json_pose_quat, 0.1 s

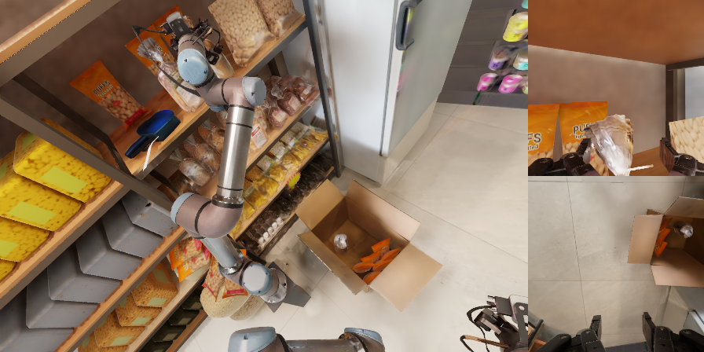R 369 -317 1105, 48 -1 -88, -1 100 -2, 50. L 498 764 1569, 50 86 0, 86 -50 0, 80. Camera 165 -101 1802, 18 60 -78, 67 -65 -35
{"right": {"position": [0.369, -0.317, 1.105], "rotation": [0.248, -0.008, 0.969, -0.009], "gripper": 0.050}, "left": {"position": [0.498, 0.764, 1.569], "rotation": [0.353, -0.612, -0.352, -0.613], "gripper": 0.080}}

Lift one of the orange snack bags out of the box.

{"left": {"position": [0.484, 0.705, 1.577], "rotation": [0.354, -0.612, -0.352, -0.613], "gripper": 0.079}}
